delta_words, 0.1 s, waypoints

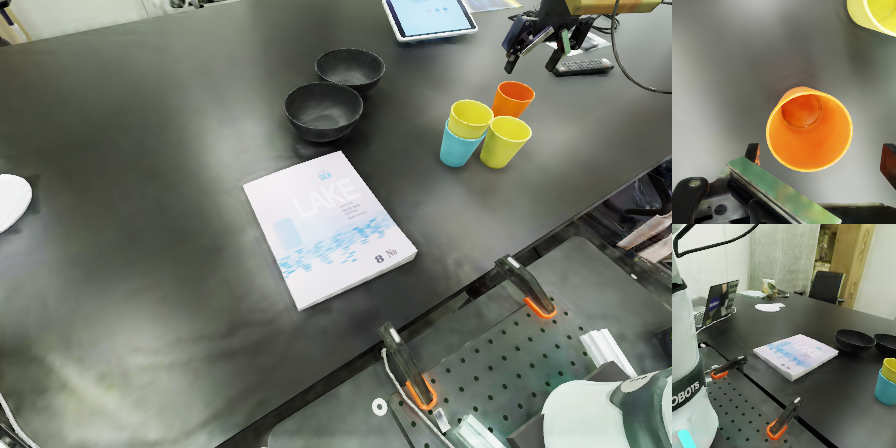R 408 352 653, 0 100 2, -99 0 -14, 88. Camera 483, 2 81 58, 100 -3 0

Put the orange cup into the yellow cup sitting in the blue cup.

R right 1 down 6 away 3 tipnear 1 open 1
